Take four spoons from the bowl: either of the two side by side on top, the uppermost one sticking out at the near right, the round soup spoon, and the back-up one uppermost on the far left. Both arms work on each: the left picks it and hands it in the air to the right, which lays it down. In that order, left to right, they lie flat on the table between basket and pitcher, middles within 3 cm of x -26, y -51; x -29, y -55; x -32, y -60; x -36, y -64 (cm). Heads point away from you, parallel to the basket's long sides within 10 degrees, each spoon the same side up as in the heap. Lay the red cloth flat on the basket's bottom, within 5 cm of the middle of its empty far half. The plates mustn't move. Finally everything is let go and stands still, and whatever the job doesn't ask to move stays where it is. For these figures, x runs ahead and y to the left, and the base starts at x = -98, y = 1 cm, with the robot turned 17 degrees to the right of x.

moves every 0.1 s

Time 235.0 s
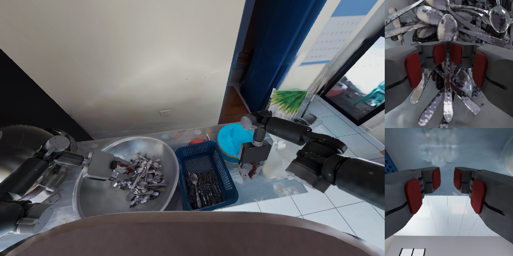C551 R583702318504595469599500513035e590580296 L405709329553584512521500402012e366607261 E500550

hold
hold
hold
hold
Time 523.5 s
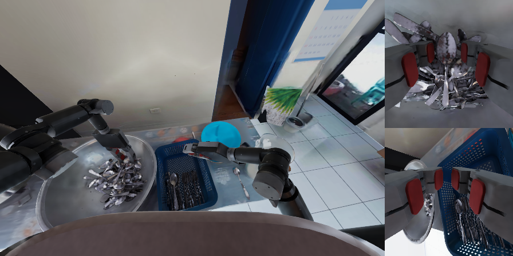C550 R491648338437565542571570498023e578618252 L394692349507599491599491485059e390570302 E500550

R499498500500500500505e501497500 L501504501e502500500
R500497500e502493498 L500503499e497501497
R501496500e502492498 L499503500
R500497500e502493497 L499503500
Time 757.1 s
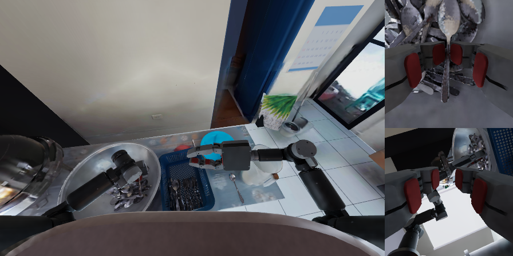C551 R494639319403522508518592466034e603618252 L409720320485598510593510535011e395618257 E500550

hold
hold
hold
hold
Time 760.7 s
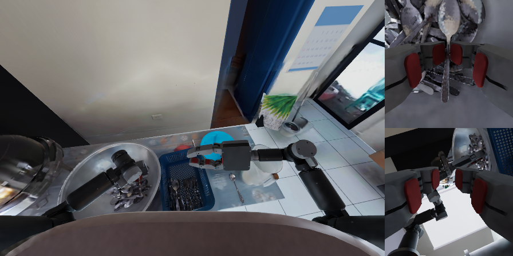C551 R494639319403522508518592466036e603618252 L409720320485598510593510535011e395618257 E500550

hold
hold
R500500500500500500506
hold
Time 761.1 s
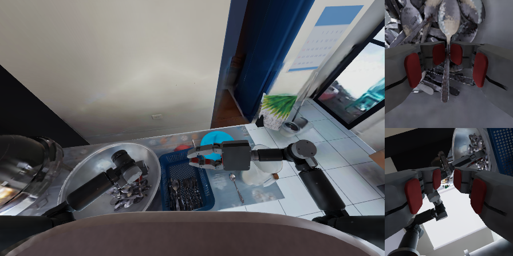C551 R494639319403522508518592466032e603618252 L409720320485598510593510535011e395618257 E500550

hold
hold
hold
hold
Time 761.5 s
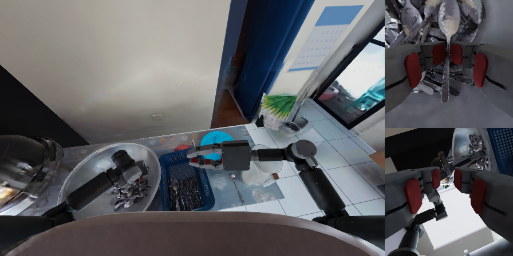C551 R494639319403522508518592466034e603618252 L409720320485598510593510535011e395618257 E500550

hold
hold
hold
R500499500500500500505
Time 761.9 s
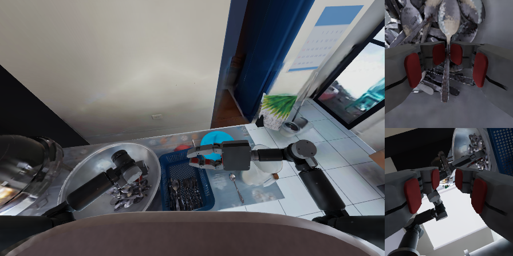C551 R494639319403522508518592466036e603618252 L409720320485598510593510535011e395618257 E500550

hold
hold
R500500500500500500505
hold
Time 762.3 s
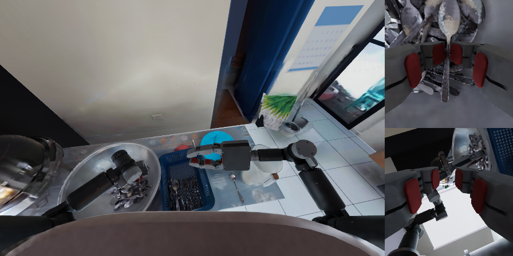C551 R494639319403522508518592466036e603618252 L409720320485598510593510535011e395618257 E500550

hold
hold
hold
hold
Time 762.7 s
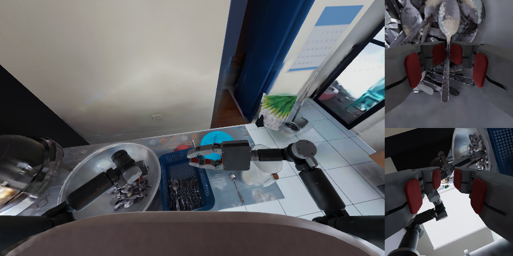C551 R494639319403522508518592466032e603618252 L409720320485598510593510535011e395618257 E500550

hold
hold
hold
hold
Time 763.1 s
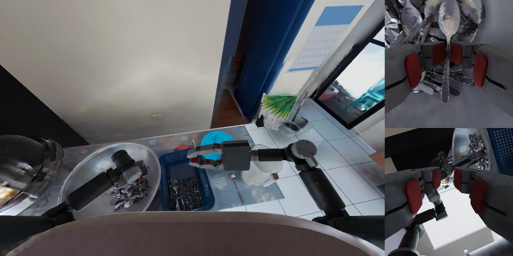C551 R494639319403522508518592466034e603618252 L409720320485598510593510535011e395618257 E500550

R500499500500500500506
hold
hold
R500500500500500500505
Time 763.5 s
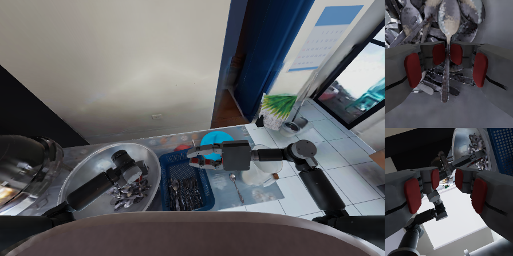C551 R494639319403522507518592466036e603618252 L409720320485598510593510535011e395618257 E500550

hold
hold
R500499500500500500506
hold
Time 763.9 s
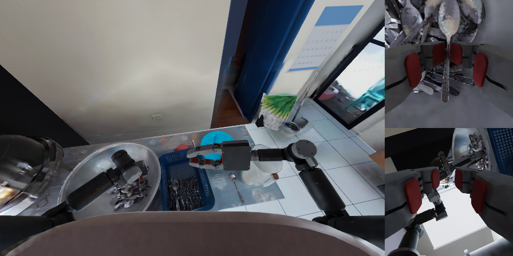C551 R494639319403522508518592466032e603618252 L409720320485598510593510535011e395618257 E500550

hold
hold
hold
hold
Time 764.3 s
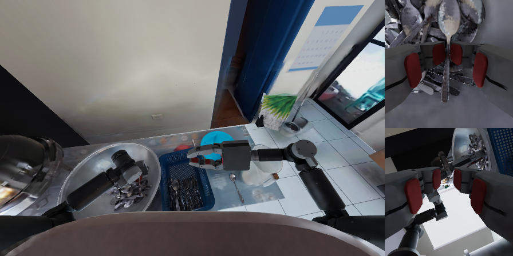C551 R494639319403522507518592466031e603618252 L409720320485598510593510535011e395618257 E500550

hold
R500500500500500500505
hold
hold
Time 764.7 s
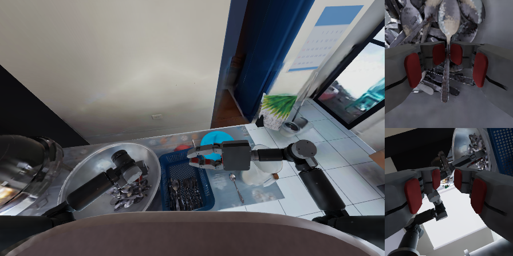C551 R494639319403522507518592466034e603618252 L409720320485598510593510535011e395618257 E500550

R500500500500500500505
hold
hold
R500500500500500500506
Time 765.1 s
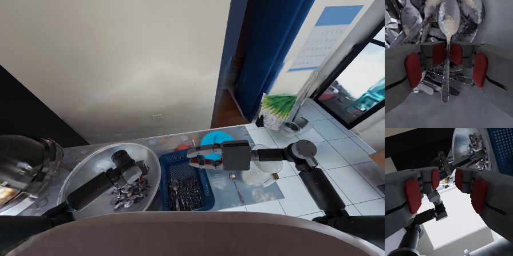C551 R494639319403522507518592466036e603618252 L409720320485598510593510535011e395618257 E500550

hold
hold
R500499500500500500505
hold
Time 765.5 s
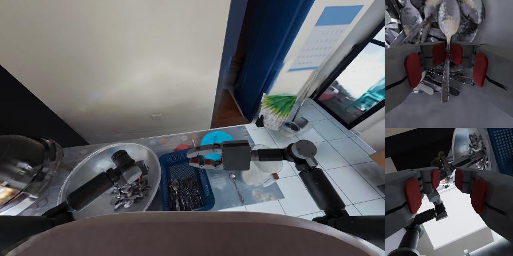C551 R494639319403522507518592466036e603618252 L409720320485598510593510535011e395618257 E500550

hold
hold
R500501501493502499505 L500494500
R499502502486504498500 L500488501
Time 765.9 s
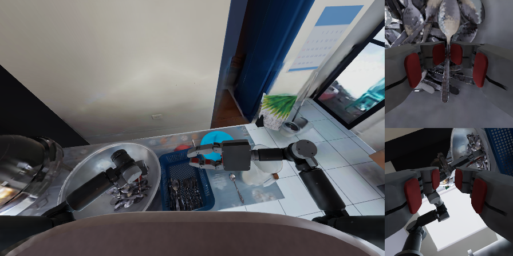C551 R494639319403523508518589458032e603618252 L409718320485598509593511535011e395618257 E500550

R498501501490503499500 L500490501
R499500501492502499505 L500490500500502500500
R499501501490502499500 L500487500500504500500
R499501502490502499500 L500486501500504500500
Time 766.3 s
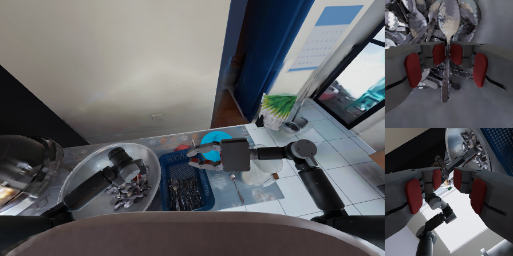C551 R493640320404526508517581445032e602618252 L409713320486598510594511532011e395617257 E500550

R499500502493502499500 L500489501
R499500501494502499500 L500489501500503500500
R500500500493502499500 L500487500500505500500
R500500501493501499500 L500486501500506500500
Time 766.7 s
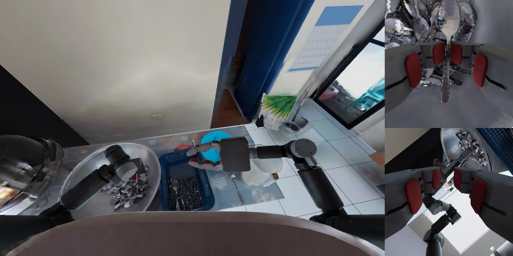C551 R493640320404529508517575436034e602618253 L409708320486599510596511526011e394617258 E500550

R499500501493501499506 L499486501500506500500
R499500502493502499500 L499486501500505500500
R499500501496501499500 L500492500
R499500501496501499506 L500491501500504500500
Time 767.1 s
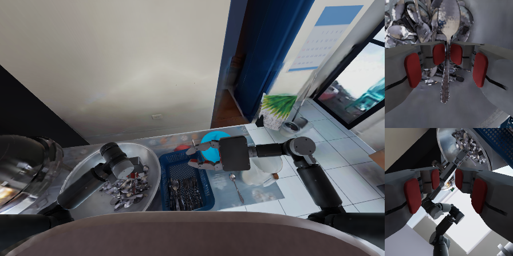C551 R493641320405530507517569430037e601617255 L409704320487599511597511520011e393617258 E500550

R500500501494502499500 L499487500500506500500
R500500501494502499500 L500486501501506500500
R499501501494501499505 L500486501500506500500
R499501501493501499500 L500486501500507500500
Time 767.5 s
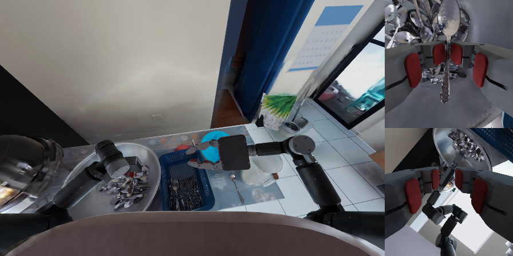C551 R493641321406533506516561422034e600617256 L409698320488599512599511510011e391616259 E500550

R500500501495501500500 L500489501500505500500
R499500501494502499500 L500489500500506500500
R499501501491503498500 L502487500500509500500
R499501502490503499500 L502486501500510500500
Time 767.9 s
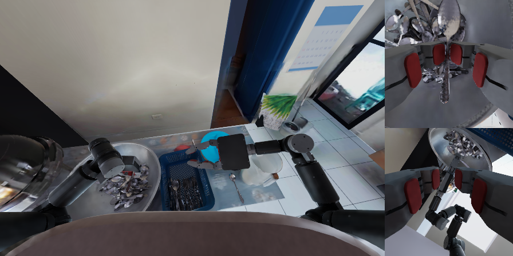C551 R492642321406535505514551415032e599616258 L409693320489599513599511498011e389615261 E500550

R499500501492503499500 L501488501500508500500
R499501501489504498505 L504491500500511500500
R498501502485506497500 L507490499500517500500
R498502503483507497500 L508491500500518500500
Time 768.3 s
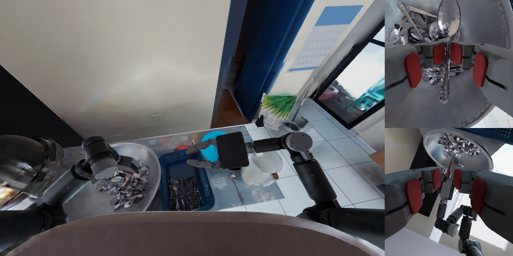C551 R492643322408539505510535407031e598616259 L411689320492599515598511481011e386614262 E500550

R498501503483506497500 L508493500500518500500
R498501503483506497500 L509493499500518500500
R498501503484507497500 L508493499500518500500
R498502503484507497500 L508492499500519500500
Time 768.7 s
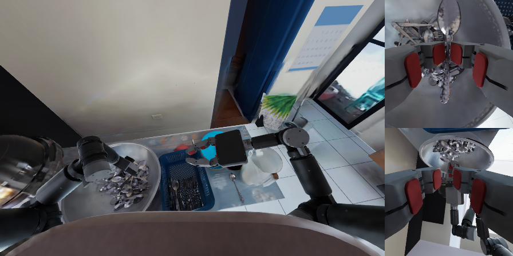C551 R491644323411545503499506400033e594614263 L415686319496599516587511452011e382612264 E500550

R498502503484507497507 L508492499500518500500
R498502503484507497500 L509493499500518500500
R498501502484508497500 L510493500501518500500
R498501502485508497505 L509493500501516500500e502499502
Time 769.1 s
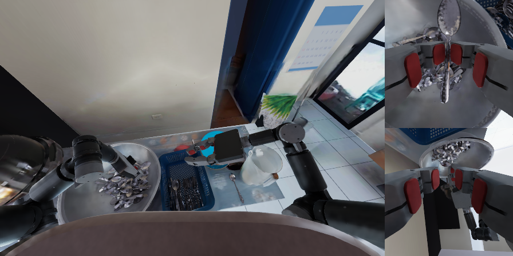C551 R491645324413550502487481403036e591612266 L419683319501599517571511430011e379610266 E500550

R498501502487507497500 L508493499500514501500e506500502
R499501502490505497500 L508495499500511500500
R499501502492505498500 L507495499500510500500
R499501502492505498500 L506496499500510501500
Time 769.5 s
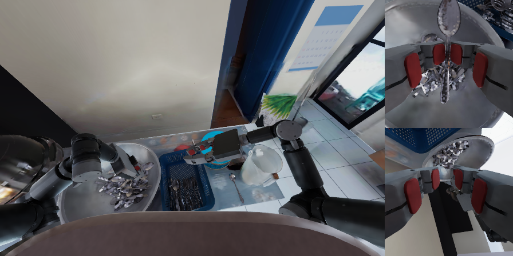C551 R491646325415553501478468408034e588610267 L422681319503599516557511419011e380609267 E500550

R498501501491504498500 L507495500501510501500e507501502
R499500501493504499500 L505496500500508501500e508502499
R499499501494504499505 L506497499500507500500
R499500501494503498500 L505497499500507500500
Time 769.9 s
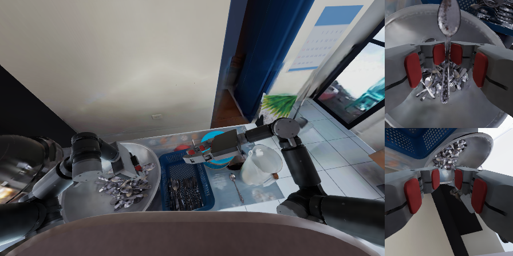C551 R490646325417555500472458414032e586609269 L424679318504599516546512412011e382609268 E500550

R499500501494503499500 L504497500500506500500
R499500501495503499506 L504497500500505500500e507502499
R500501501496503499500e504498504 L503498499500505501500e509503498
R499500501496502499500e506498504 L504498500500504500500
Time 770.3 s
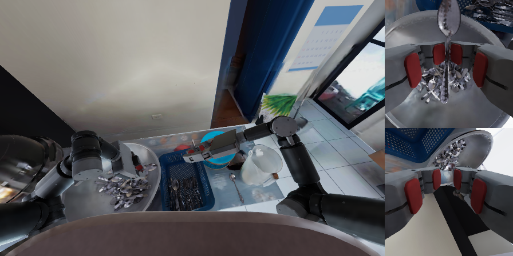C551 R490647326418557500468452418033e586608270 L426678318505599516539513409011e384610269 E500550

R500501500497501499500 L503498500500503500500
R500500501497502499500 L502498500500503500500
R500500501497502499500 L502498500501504500500
R500500501498501500500 L502498500501504500500e508504497
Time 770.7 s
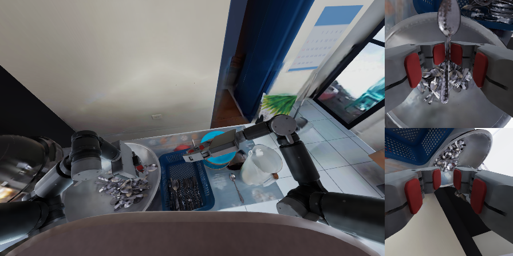C551 R490647326418558499465449421033e586607271 L427677318506599516534513407011e384609269 E500550

R500500501498502500506 L502499500500503500500e511504497
R500500500497502499500 L503499499499502500500
R499499500497502499500e504498504 L502498499500503500500
R499500501497502499500e505498503 L502498500500503500500
